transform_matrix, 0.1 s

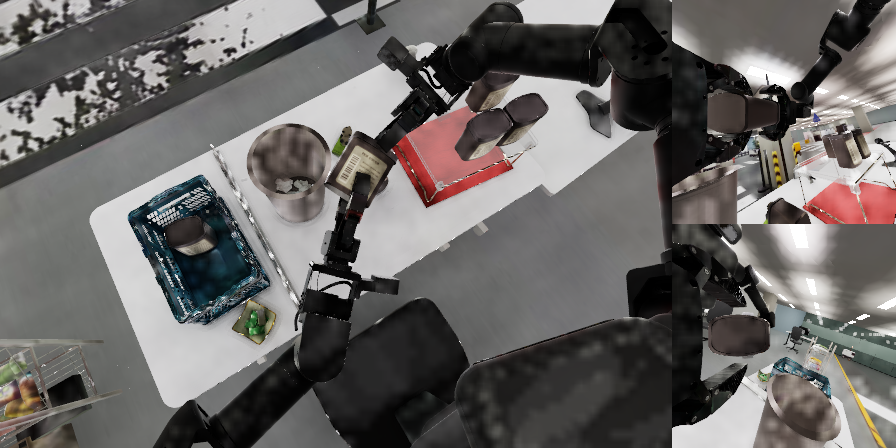R 446 -116 349, -25 96 -11, 36 -1 -93, 97. L 426 -82 341, 64 -72 25, 35 -1 -94, 65. Camera 208 104 956, 25 -16 -95, -54 -84 0
right matrix: 0.899 0.359 -0.249 0.446 0.271 -0.009 0.963 -0.116 0.343 -0.933 -0.105 0.349; gripper: 0.097
left matrix: -0.681 0.348 0.644 0.426 -0.690 -0.008 -0.724 -0.082 -0.247 -0.937 0.246 0.341; gripper: 0.065

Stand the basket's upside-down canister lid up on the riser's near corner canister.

right matrix: 0.899 0.361 -0.247 0.444 0.269 -0.011 0.963 -0.110 0.345 -0.932 -0.107 0.348
left matrix: -0.681 0.347 0.645 0.426 -0.690 -0.008 -0.724 -0.082 -0.246 -0.938 0.245 0.341; gripper: 0.050
